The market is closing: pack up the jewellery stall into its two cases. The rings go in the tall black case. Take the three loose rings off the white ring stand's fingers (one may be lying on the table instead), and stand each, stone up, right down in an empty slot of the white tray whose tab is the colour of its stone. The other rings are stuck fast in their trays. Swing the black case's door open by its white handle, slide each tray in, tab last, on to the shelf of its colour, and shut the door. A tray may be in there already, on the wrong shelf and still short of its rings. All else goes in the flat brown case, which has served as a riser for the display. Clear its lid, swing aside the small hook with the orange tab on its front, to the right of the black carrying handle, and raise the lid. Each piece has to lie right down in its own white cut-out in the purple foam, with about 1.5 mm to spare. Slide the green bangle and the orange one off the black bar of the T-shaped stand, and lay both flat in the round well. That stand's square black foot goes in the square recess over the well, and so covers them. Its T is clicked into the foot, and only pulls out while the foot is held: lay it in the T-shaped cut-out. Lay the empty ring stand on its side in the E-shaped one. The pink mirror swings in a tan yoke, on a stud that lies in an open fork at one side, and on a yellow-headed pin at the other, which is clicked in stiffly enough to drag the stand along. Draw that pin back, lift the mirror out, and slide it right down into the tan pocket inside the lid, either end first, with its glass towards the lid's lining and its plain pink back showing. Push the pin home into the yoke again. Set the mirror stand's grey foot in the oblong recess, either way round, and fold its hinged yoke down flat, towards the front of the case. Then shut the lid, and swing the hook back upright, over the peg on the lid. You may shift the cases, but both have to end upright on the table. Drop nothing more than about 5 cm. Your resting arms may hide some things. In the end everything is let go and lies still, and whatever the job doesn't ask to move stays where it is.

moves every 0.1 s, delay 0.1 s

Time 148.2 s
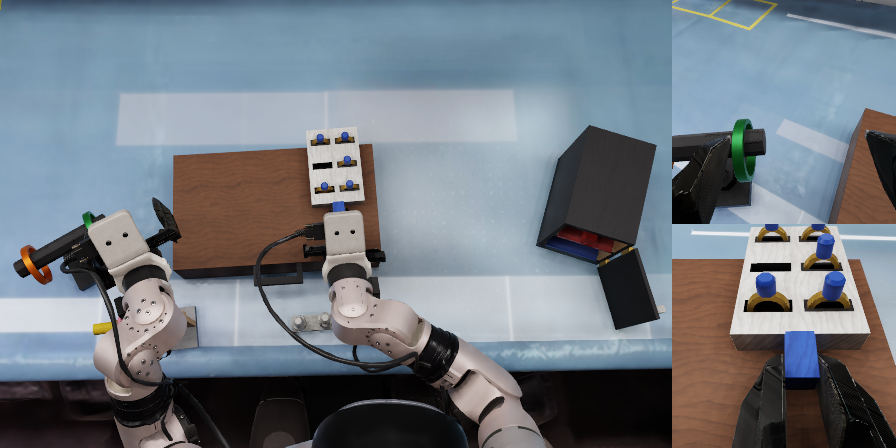C575 R505717320492547588600500509016e549701258 L436699313458547578588500547083e451701243

R500498501500500500485
hold
hold
hold
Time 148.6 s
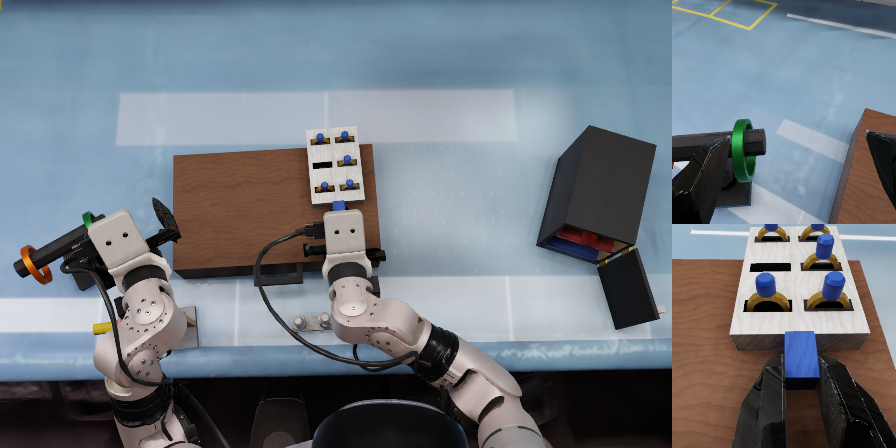C575 R505717320492547588600500509016e548701258 L436699313458547578588500547083e451701243

hold
R500488500
R501477500
R514477494501502500490
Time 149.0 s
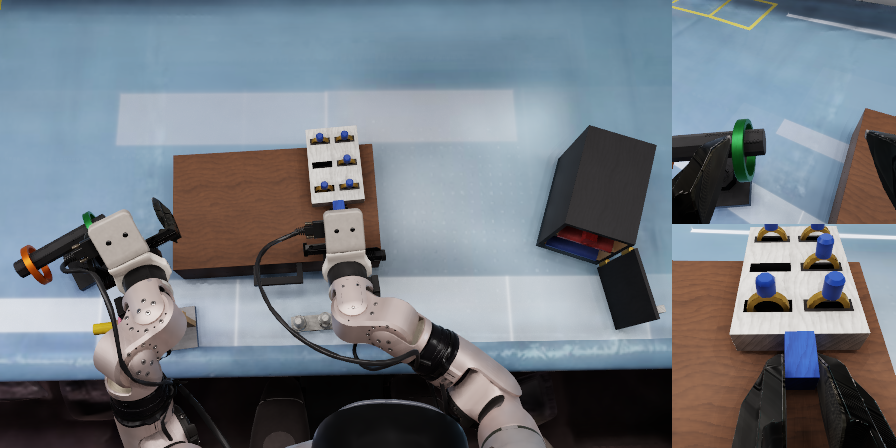C575 R505715320492547588600500509016e549701259 L436699313458547578588500547083e451701243

R529486488500503500490
R534493486500504500490
R534495485500504500490
R533496483501503501490
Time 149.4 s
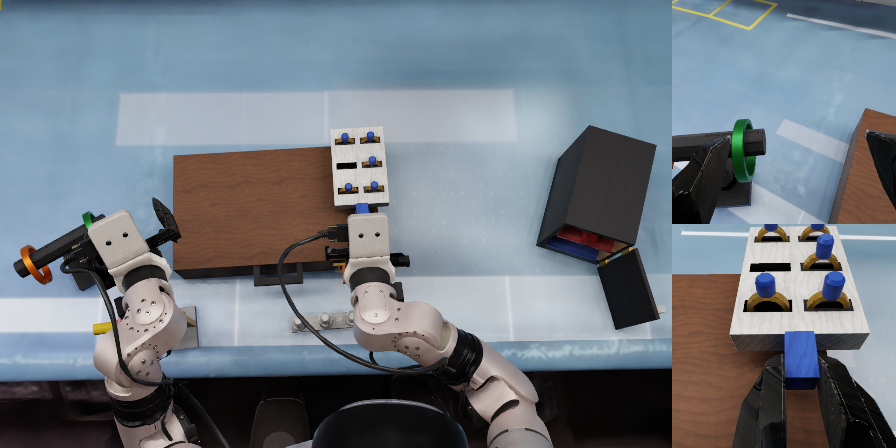C575 R514711317496547588600499505016e554701257 L436699313458547578588500547083e451701243

R526497487
R526497486501503501490
R528498484500503501490e517505478
R538500480500504500490e523504471
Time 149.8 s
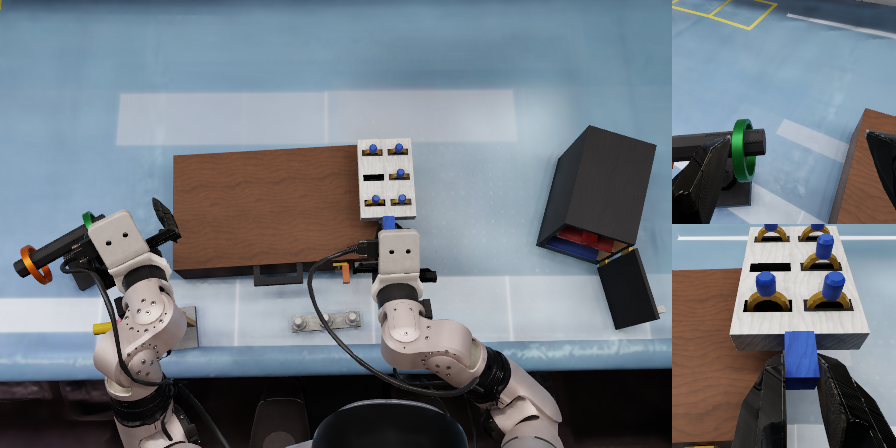C575 R523710311498547588600500502016e561703251 L436699313458547578588500547083e451701243

R526497487501503500490
R525496485501503500490
R527499481500503501490
R535501475500504500490
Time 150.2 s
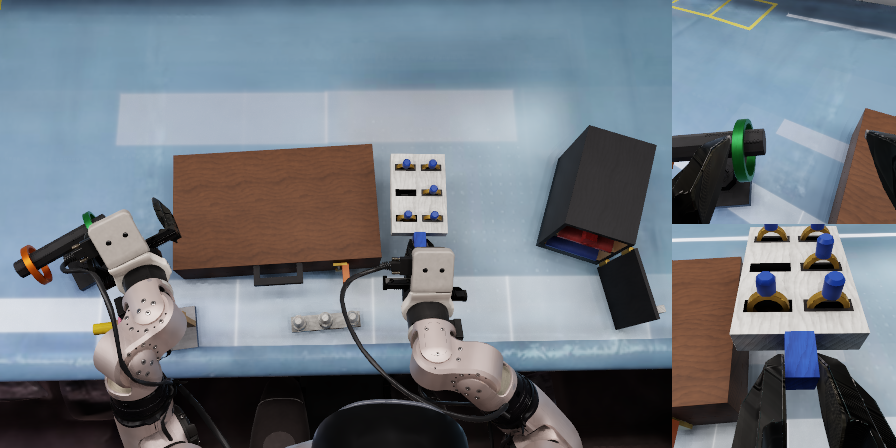C575 R534710306502547588600500498016e568703243 L436699313458547578588500547083e451701243

R523498484501503501490
R521497483502503501490
R525498479502503501490
R533501472501505499490
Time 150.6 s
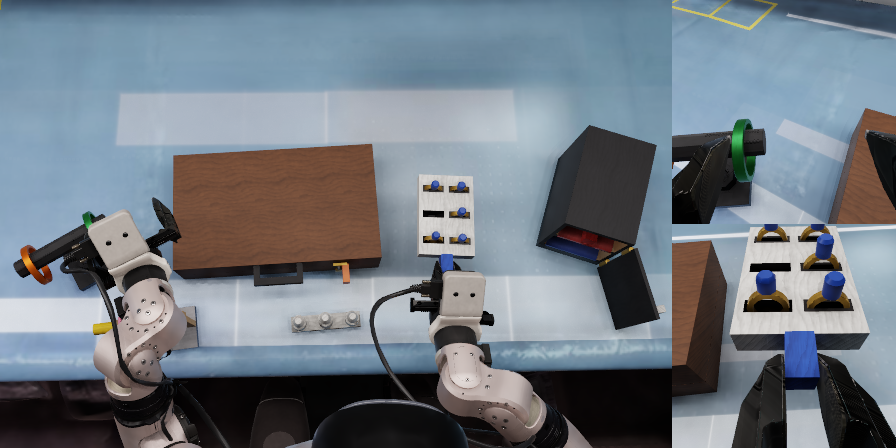C575 R542711298504548587600501495016e575700232 L436699313458547578588500547083e451701243

R529497473503505500490
R528496472503505500490
R525496474503504500490e521459466
R521495477504503500490
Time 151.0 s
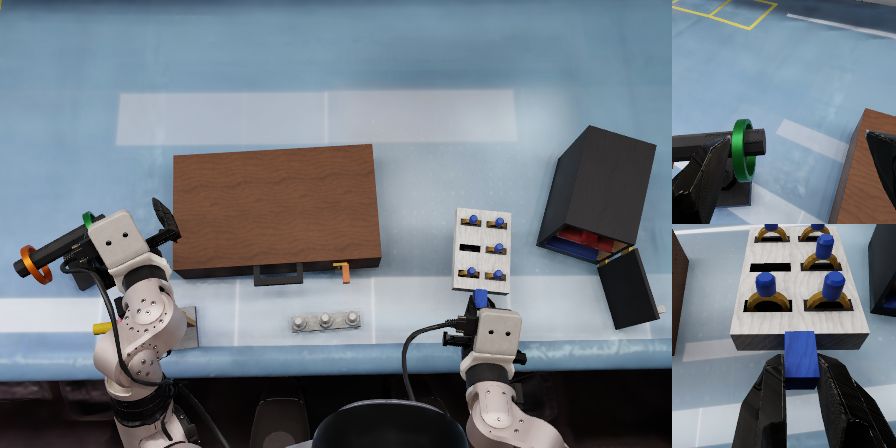C575 R553713287510550586599499489016e581692216 L436699313458547578588500547083e451701243

R515496478504504502490
R516498477504504501490
R521503478503505500490
R526509479503507499490
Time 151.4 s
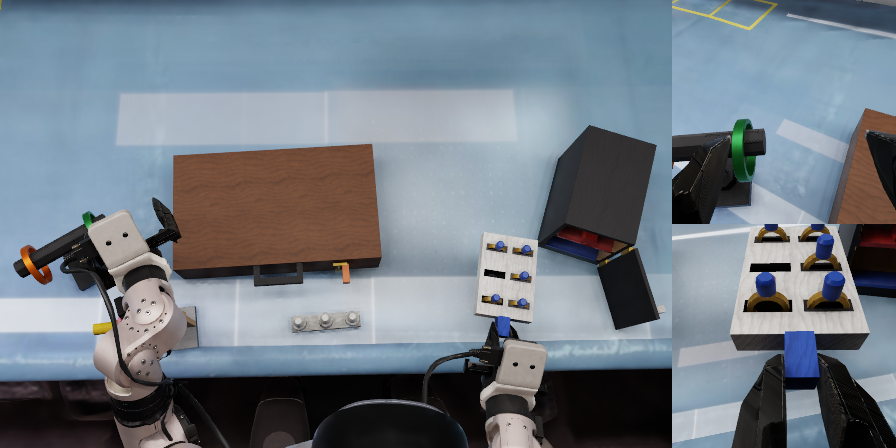C575 R560714278514549586599501483016e584681206 L436699313458547578588500547083e451701243

R530516488502508499490
R531520495502508499490e498498496
R525517498501505499490
R522517498499504499490
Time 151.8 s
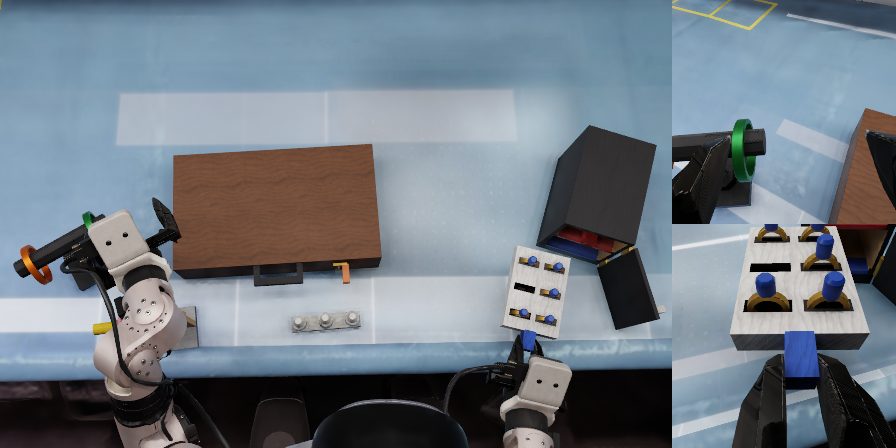C575 R569719275522546586597501474016e582677201 L436699313458547578588500547083e451701243

R519517499498503500490
R519516501498503499490
R518513500498504500490
R512509497498502500490
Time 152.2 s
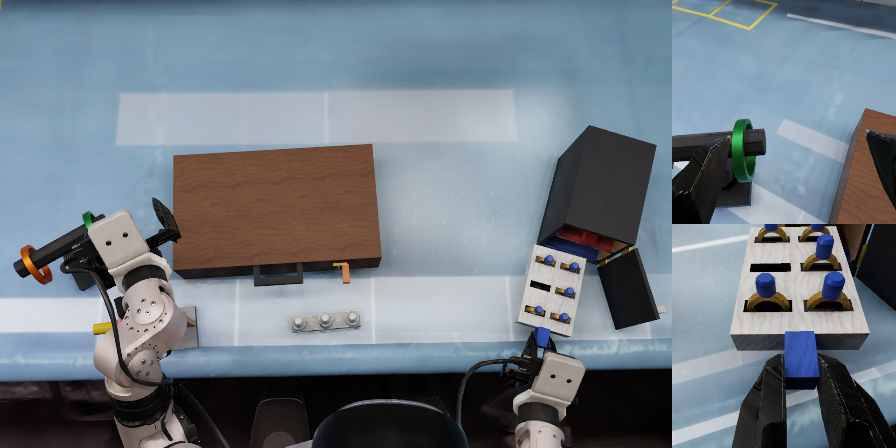C575 R575724277525546585596501471016e582679202 L436699313458547578588500547083e451701243

R511508497
R509507498499502499490
R510507499
R510507498
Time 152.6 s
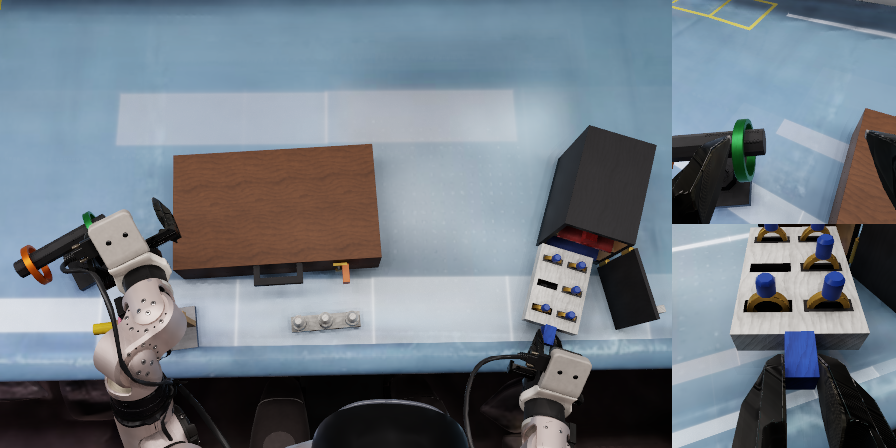C575 R578726278526545585595502470016e582680203 L436699313458547578588500547083e451701243

R510508497
R510507498
R508505497
R506503496
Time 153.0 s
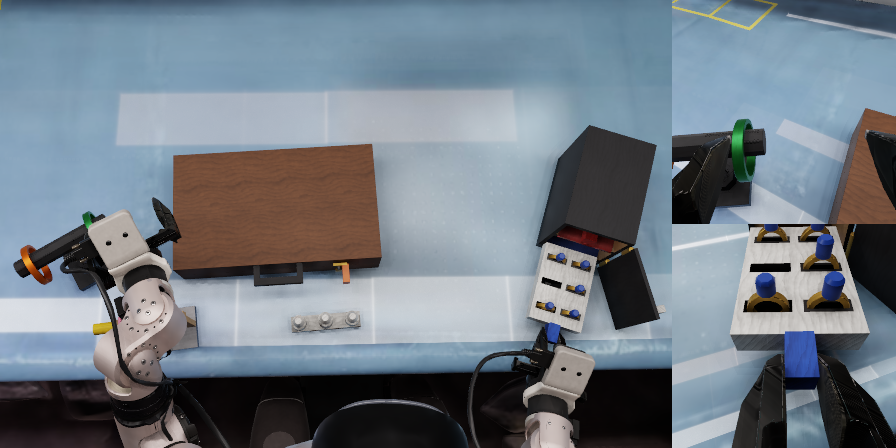C575 R580728279527546585595501469016e582681204 L436699313458547578588500547083e451701243

R505502496
R504502496
R504502495
R504501495
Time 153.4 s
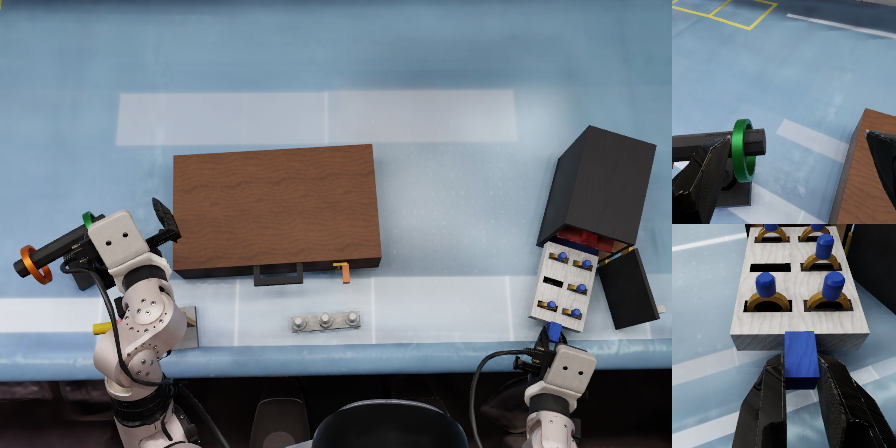C575 R580728279527546584595501469016e582681204 L436699313458547578588500547083e451701243

R503501496
R502500498
hold
hold
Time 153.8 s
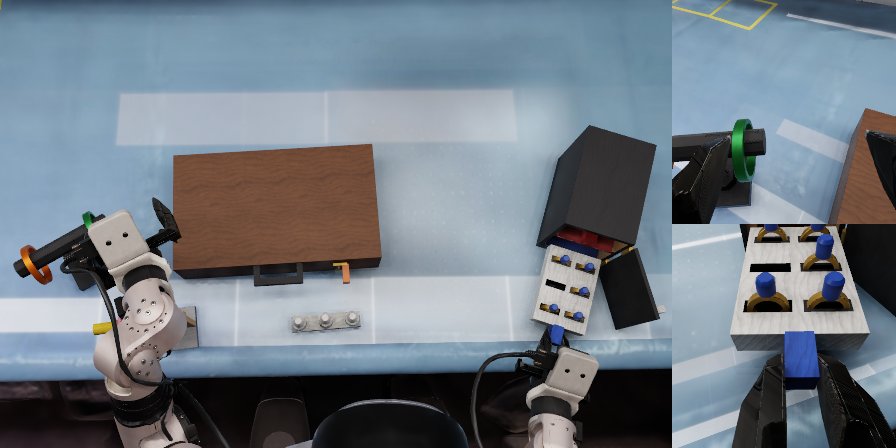C575 R581728278528547584595501468016e582681204 L436699313458547578588500547083e451701243

hold
hold
R502501508
R505501515
R508502521
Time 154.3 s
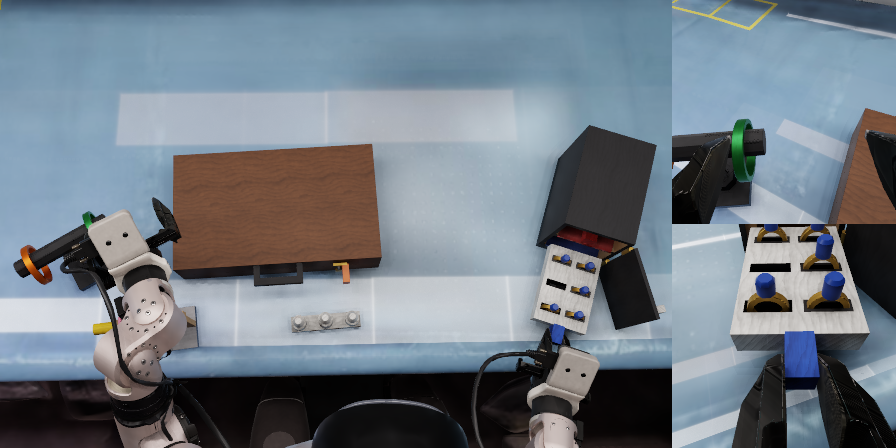C575 R581728279527546584595501469016e583681205 L436699313458547578588500547083e451701243

R509503521
R510504525
R512503529
R513503532
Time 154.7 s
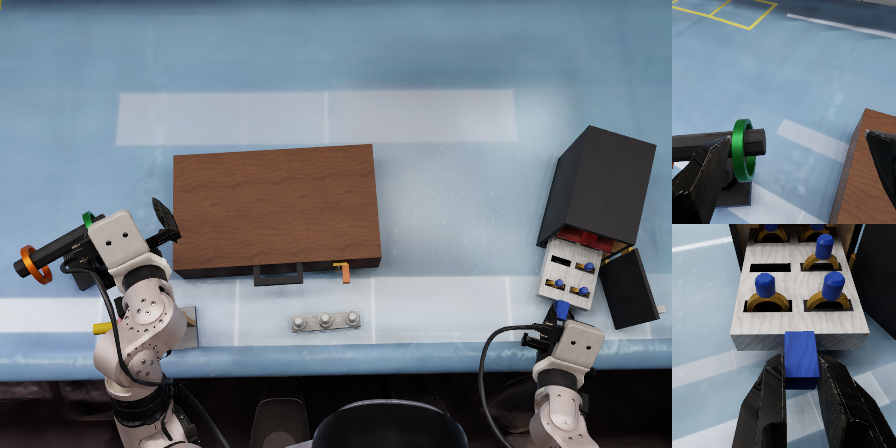C575 R584728288527546585595501469016e585684211 L436699313458547578588500547083e451701243

R513503534
R513503533
R512503530498501499490
R510503522
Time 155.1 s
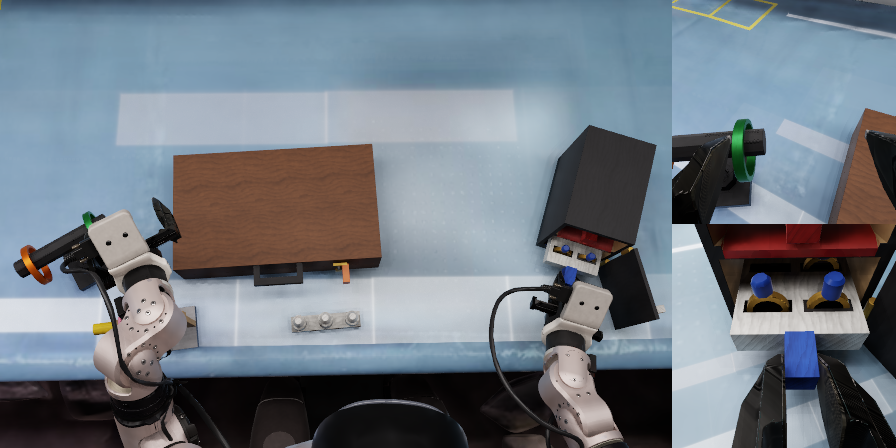C575 R588729300527546584595501469016e586687220 L436699313458547578588500547083e451701243

R508503518
R507503515
R506502515
R505501512
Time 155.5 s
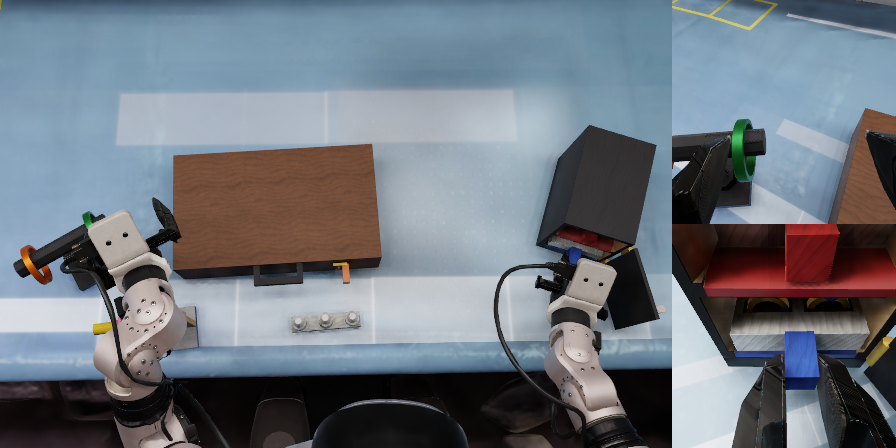C575 R591729306528547584595499469016e586689226 L436699313458547578588500547083e451701243

R504501510
R503501509
R503501509
R503501510
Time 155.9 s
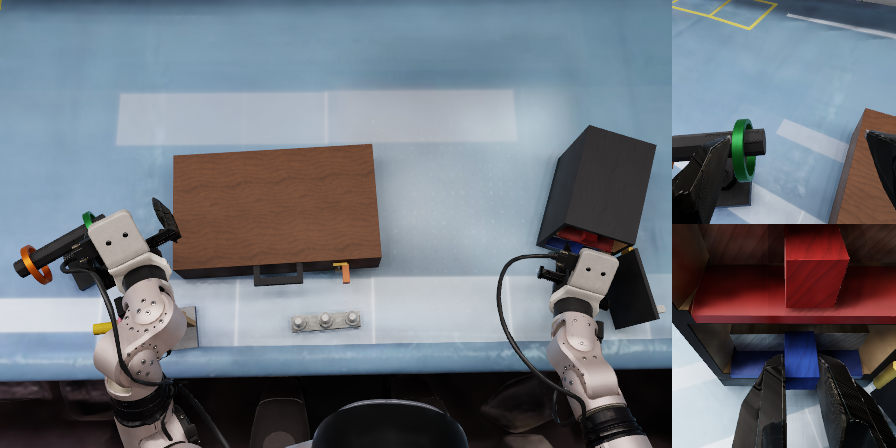C575 R592730310528547584595499469016e586690229 L436699313458547578588500547083e451701243

R503501509
R502501506499500501518
R501501503499500501518
R500501502499500501515
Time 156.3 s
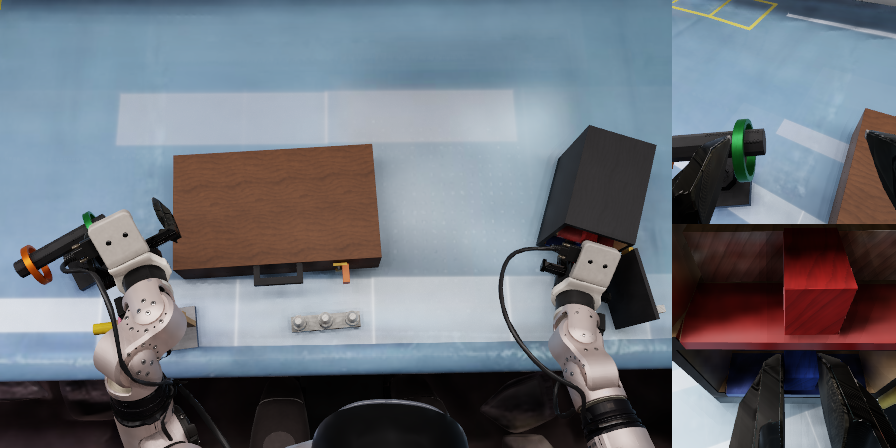C575 R593730312528547584595499469030e585690231 L436699313458547578588500547083e451701243

R501500502
hold
hold
hold
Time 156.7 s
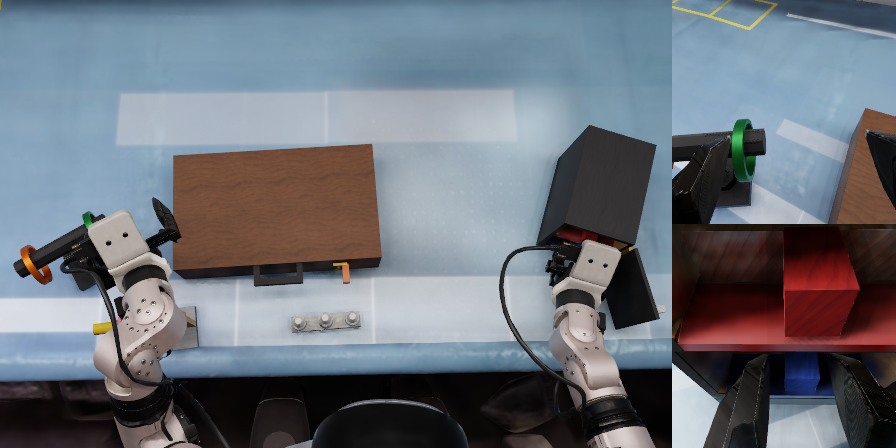C575 R593730312527547584595500469032e585690231 L436699313458547578588500547083e451701243

hold
hold
hold
hold
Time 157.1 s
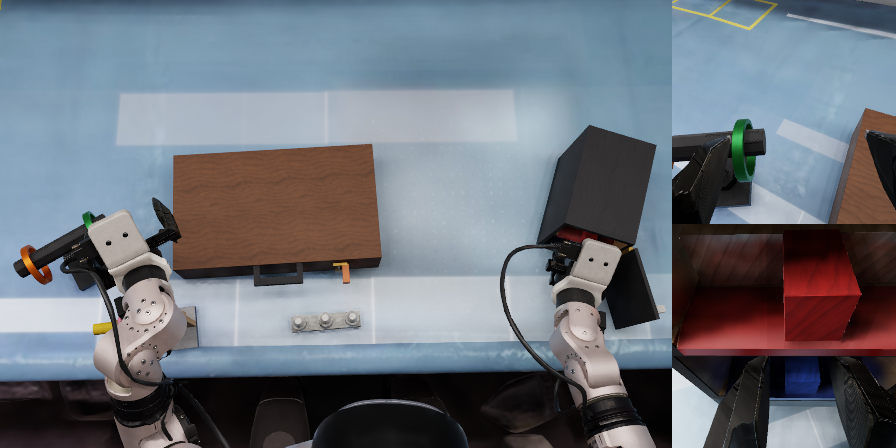C575 R593730312527547584595500469032e586690230 L436699313458547578588500547083e451701243

R496494488
R492487477
R490480468
R491474469504499500500
R493475477506499501500
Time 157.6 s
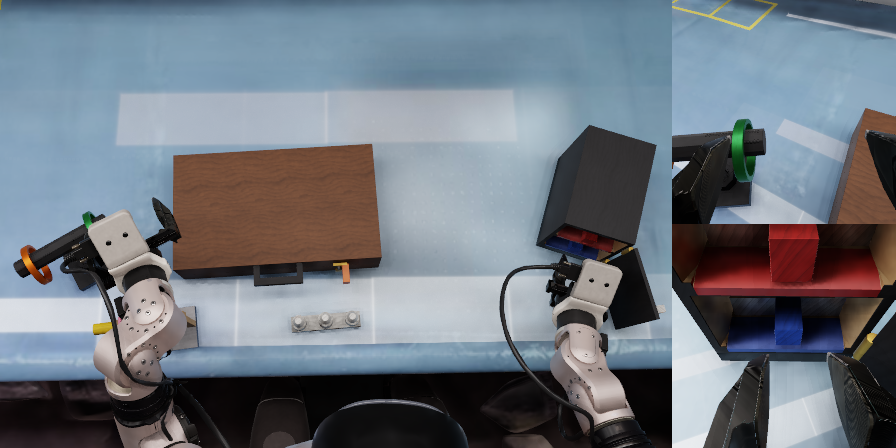C575 R591728302528550582595498469032e587686223 L436699313458547578588500547083e451701243

R496476477507498501500
R500477473507498500500
R502476470507497499500
R501476471508496499494
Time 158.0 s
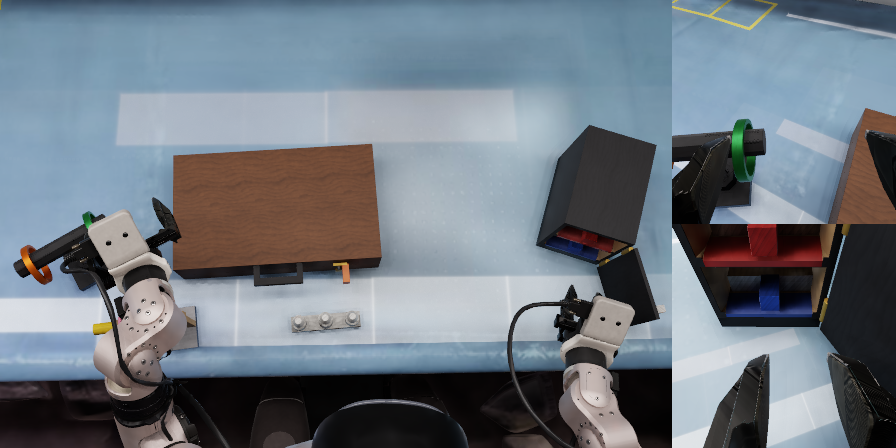C575 R592723290527548583595499469032e588678213 L436699313458547578588500547083e451701243

R501478469509496499494
R501481468508496499500
R503485467509495498484
R505489466510494498485
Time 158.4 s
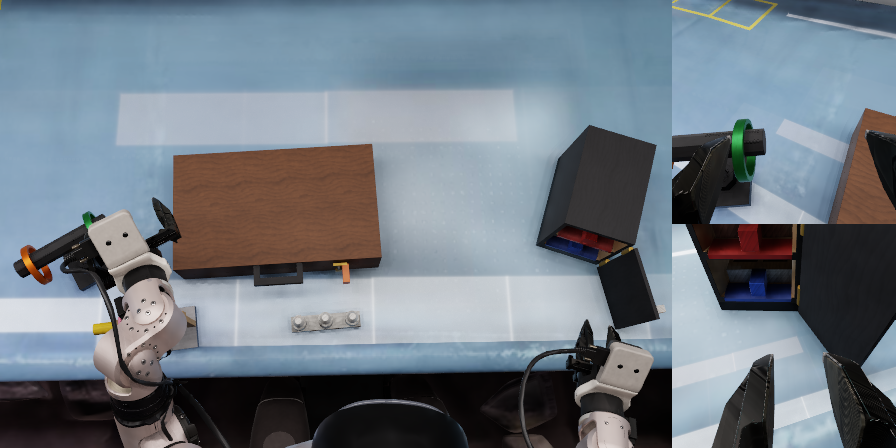C575 R593718278524543587596501473024e585670202 L436699313458547578588500547083e451701243

R507493469508495497491
R515500479507495497493
R523506488507494497493
R532511500506496498492
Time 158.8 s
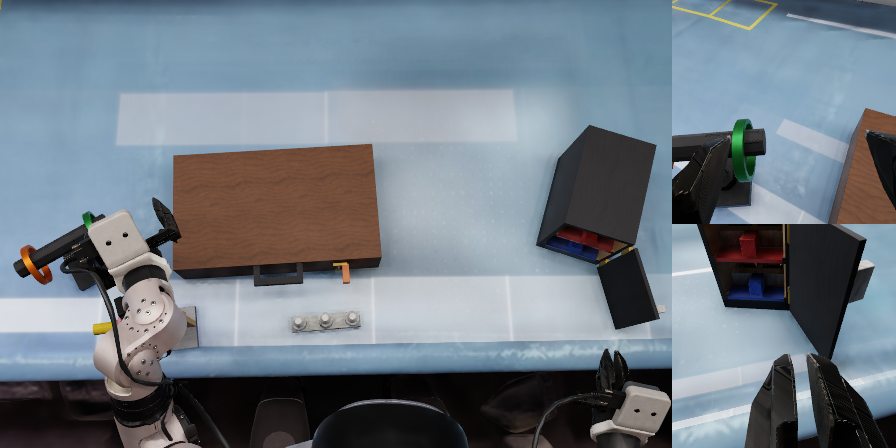C575 R596716271519533593598501480006e580670196 L436699313458547578588500547083e451701243

R533513506504499499500
R528513508
R522511505500500500500
R517511503
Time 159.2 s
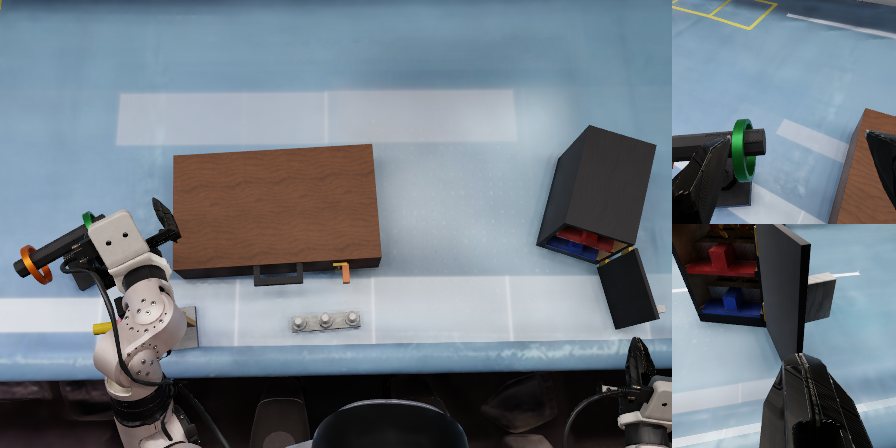C575 R605718275515525595599500484000e582678201 L436699313458547578588500547083e451701243

R515509503
R512508503
R510507502
R508506501499500500500
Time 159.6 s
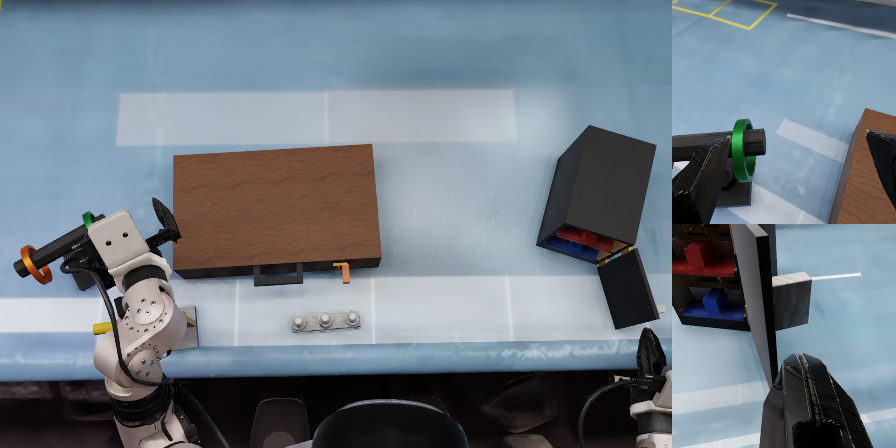C575 R610720278515525596599501485000e583681205 L436699313458547578588500547083e451701243

R508506500
R508505500
R507505500
R506505499
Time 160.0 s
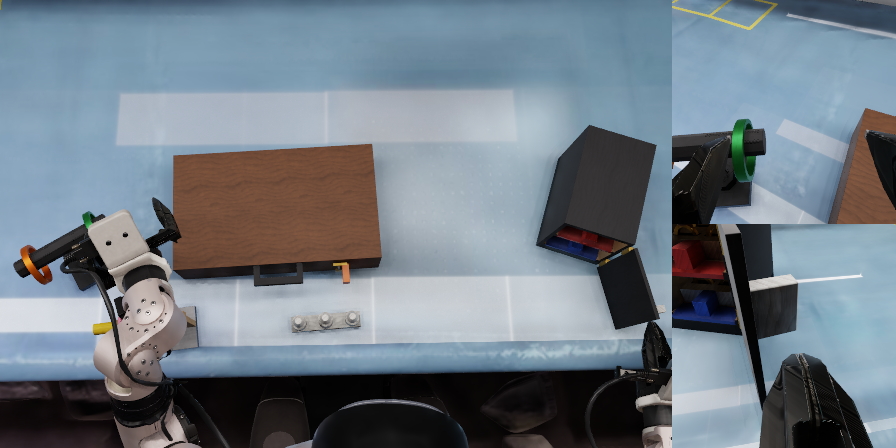C575 R612721280514525596599500485000e584683207 L436699313458547578588500547083e451701243

R504504498
R502503496
R501503496
R501502496
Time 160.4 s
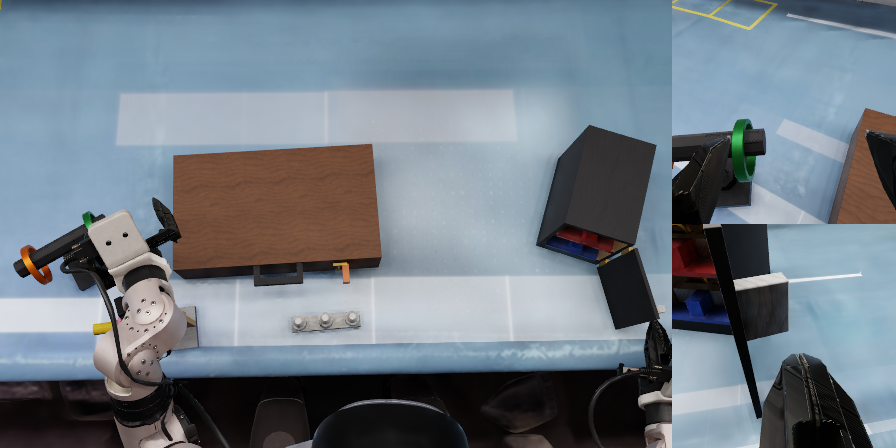C575 R613721281514525596599501485000e584683208 L436699313458547578588500547083e451701243

R500502498
R501501498
hold
hold
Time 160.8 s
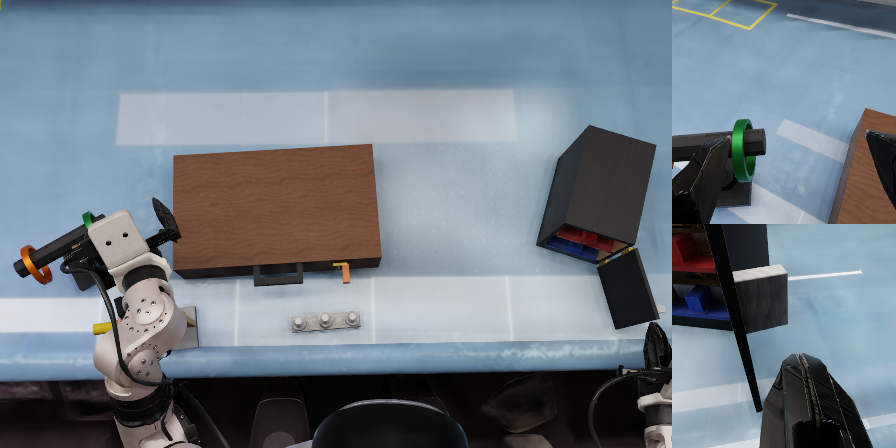C575 R613722280515526595599501485000e584683208 L436699313458547578588500547083e451701243

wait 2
R501503513
R502506526
R487507518500499500500
R472508500498497499500
R469505493499496499500
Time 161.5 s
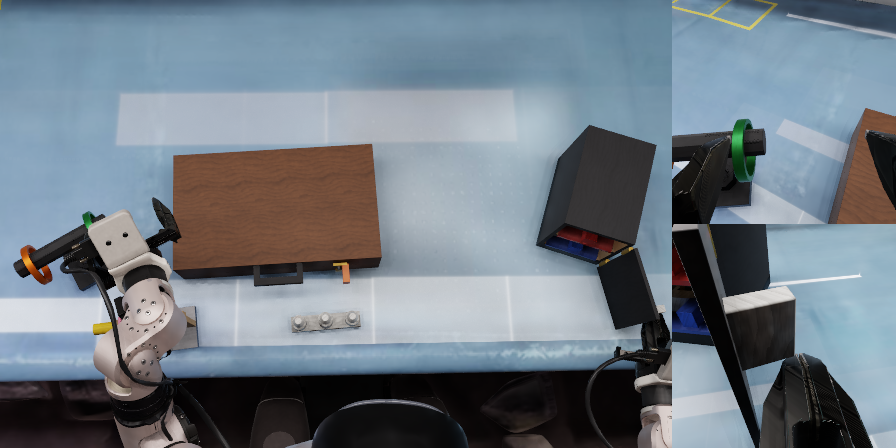C575 R612723285515525596599501485000e584685212 L436699313458547578588500547083e451701243

R464500501501494500500
R460499504501493500500
R462499504501492500500
R462499510501491500500
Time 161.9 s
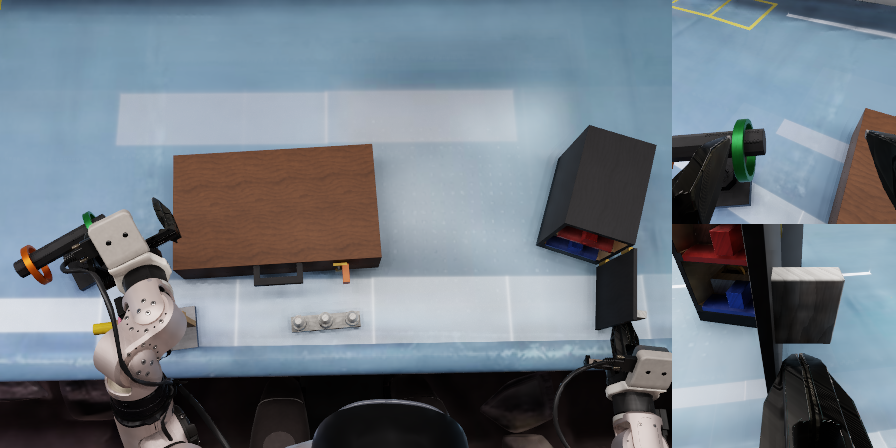C575 R601724284510526596600500490000e583684208 L436699313458547578588500547083e451701243

R461499514501491500500
R460500522500489500500
R461500528500488500500
R471501524499490500500
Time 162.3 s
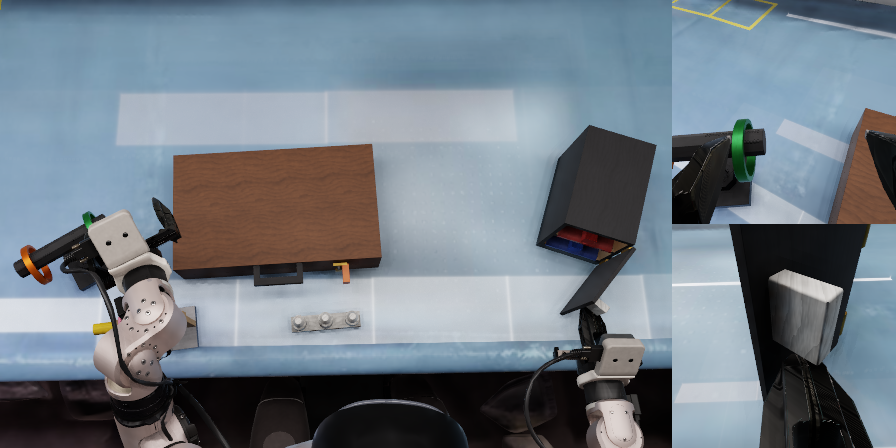C575 R590723290500525597600500500000e583685209 L436699313458547578588500547083e451701243

R478502524499491500500
R484502524499492500500
R487502525499493499500
R491503518499494499500
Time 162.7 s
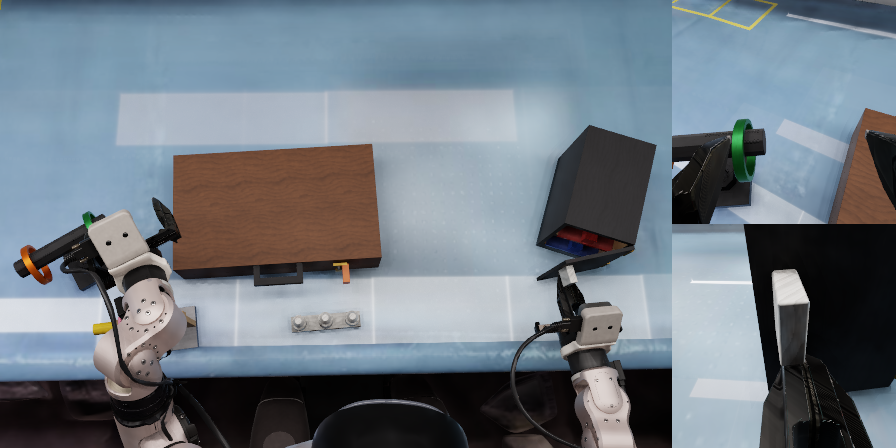C575 R583723299491525596600501509000e585687216 L436699313458547578588500547083e451701243

R494503515499495499500
R496502513500496500500
R497501512500496500500
R497500511500497500500
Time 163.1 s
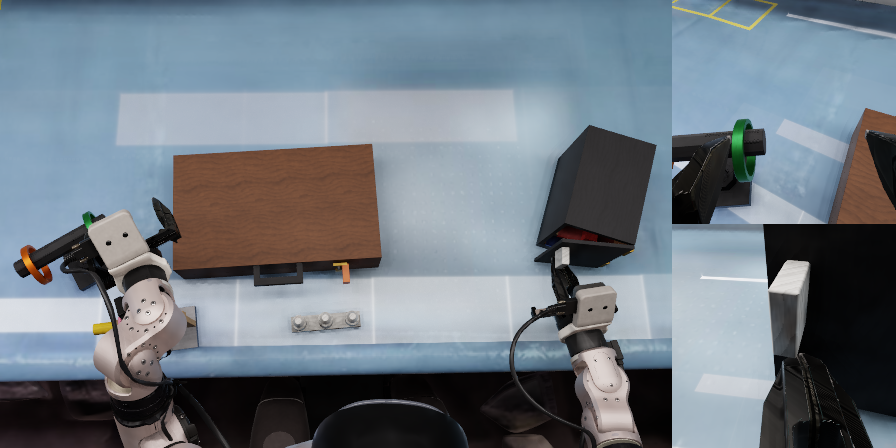C575 R582723304486525596599500514000e585689220 L436699313458547578588500547083e451701243

R497500510500497500500
R497500510
R497500511500497500500
R497499510
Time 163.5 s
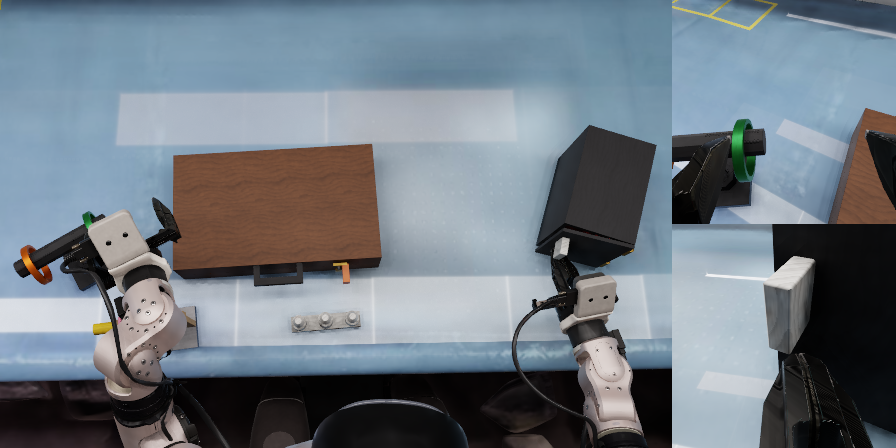C575 R582724307484526595599499517000e585690223 L436699313458547578588500547083e451701243

R497500506
R497499504
R497498504
R497497504
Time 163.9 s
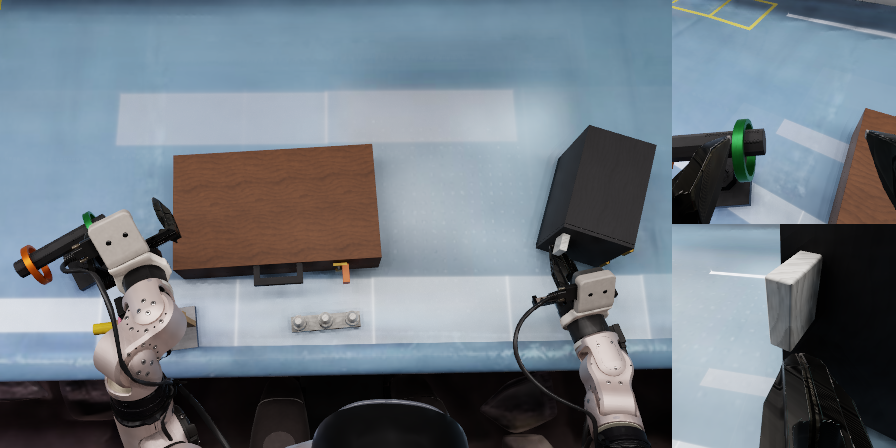C575 R582724308482527595598499519000e585690225 L436699313458547578588500547083e451701243

R497497504
R497497504
R498497503
R498497503
R499497502
